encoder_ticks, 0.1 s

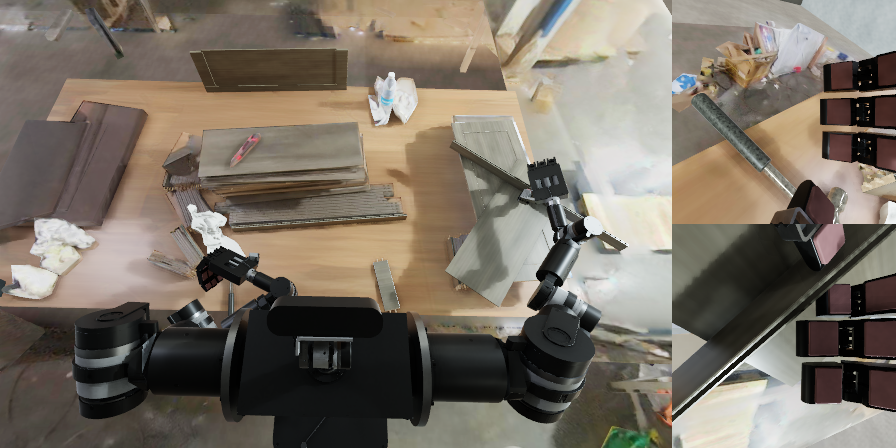R joints 143 -51 -77 -23 -72 -42 48, 713 -816 177, 56 46 -69, 69 -72 8, 9, tips -18 94 159, -31 115 144, -39 117 105, -36 137 81. L joints 59 94 145 74 69 -119 134, 326 419 99, 55 28 -79, 30 -94 -13, 41, tips -21 -98 158, -31 -139 155, -38 -160 132, -37 -178 104. Camera -38 -15 1370, 43 1 -90, 2 -100 0
3678,1468,1171,1791,1233,1571,2598,9,-18,94,159,-31,115,144,-39,117,105,-36,137,81,2724,3121,3696,2887,2834,699,3575,41,-21,-98,158,-31,-139,155,-38,-160,132,-37,-178,104

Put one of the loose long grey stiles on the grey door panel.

3676,1468,1167,1781,1223,1576,2618,24,-19,94,159,-34,120,149,-41,131,118,-38,151,93,2726,3124,3698,2856,2822,708,3541,41,-22,-98,159,-31,-138,155,-38,-160,131,-37,-177,104
